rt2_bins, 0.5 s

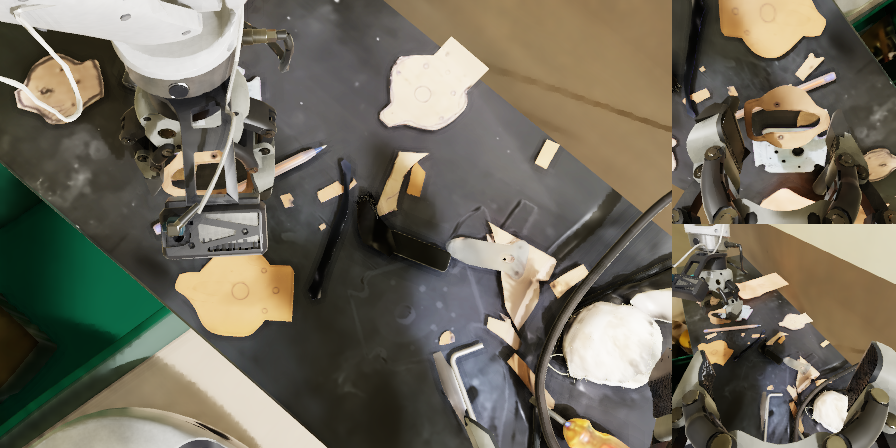R 365 -80 205, 50 86 -9, 87 -50 1, 120. L 327 207 53, -22 -21 -95, -72 69 2, 72. Camera 255 6 774, 15 14 -98, 67 -75 0

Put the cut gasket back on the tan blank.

0 128 128 128 128 128 128 0 105 98 126 129 129 118 130
